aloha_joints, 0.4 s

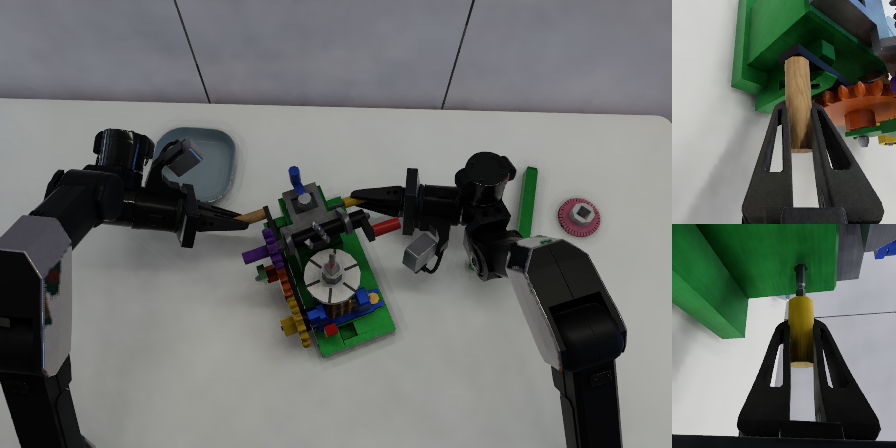R joints 19 137 -74 -56 65 -89, 446 -22 72, 10 99 -8, 17 6 98, 15. L joints -5 125 -93 38 -63 30, 401 155 79, 5 -92 -40, -72 -30 62, 15. Camera 71 4 894, 38 1 -93, 3 -100 0
[-0.092, 2.187, -1.621, 0.667, -1.101, 0.519, 0.15, 0.327, 2.383, -1.293, -0.970, 1.138, -1.552, 0.15]

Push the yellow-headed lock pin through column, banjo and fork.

[-0.092, 2.187, -1.621, 0.668, -1.101, 0.519, 0.00, 0.361, 2.382, -1.288, -0.987, 1.113, -1.541, 0.00]
